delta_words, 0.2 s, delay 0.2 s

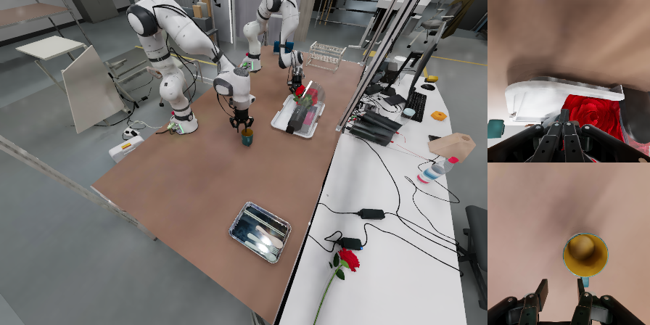R -18 718 778, 0 100 0, 99 0 10, 45. L 434 816 1283, -1 57 -82, 100 0 -1, 0. Camera 861, -1 80 60, 100 1 0

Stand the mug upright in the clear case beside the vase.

R left 2 down 49 away 31 tipaway 0 close 1 L right 5 up 2 near 3 tipaway 0
